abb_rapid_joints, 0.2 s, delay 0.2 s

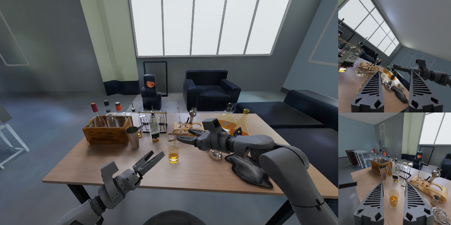R joints -82 -22 2 -142 12 -58 32, 388 -62 268, 70 59 -40, 65 -76 0, 79. L joints 107 0 -16 -121 -36 24 -58, 268 81 264, 69 -71 14, -63 -49 60, 103. Base. Camera -117 23 696, 87 -1 -50, -2 -100 -1
T_ROB_R: MoveAbsJ [-81.7,-21.5,1.5,-141.7,12.2,-57.6,31.5], vmax, fine, tool0;
T_ROB_R: g_MoveTo 79.4;
T_ROB_L: MoveAbsJ [106.5,-0.3,-16.1,-121.2,-35.7,24.1,-57.7], vmax, fine, tool0;
T_ROB_L: g_MoveTo 102.9;
Set_base [0.0,0.0,0.0];

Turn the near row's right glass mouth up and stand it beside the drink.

T_ROB_R: g_MoveTo 80.7;
T_ROB_L: g_MoveTo 104.3;
Set_base [19.8,0.0,0.2];
